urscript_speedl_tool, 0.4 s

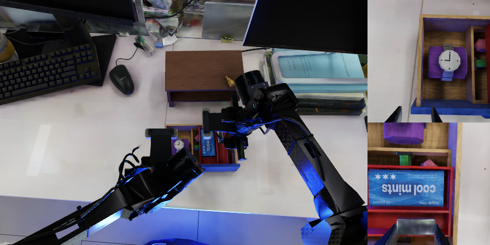R 108 689 239, -36 93 1, -4 -2 100, 36. L -51 665 159, -1 86 51, 100 0 1, 27. Camera 769, 0 93 37, 100 0 0

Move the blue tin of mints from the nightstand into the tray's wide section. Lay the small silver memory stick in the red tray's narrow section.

speedl(in_tool([-0.010, 0.000, 0.024, 0.00, -0.06, 0.00]), a=5) # right
rq_move(255) # right
speedl(in_tool([0.000, 0.000, 0.000, 0.00, 0.00, 0.00]), a=5) # left
rq_move(178) # left
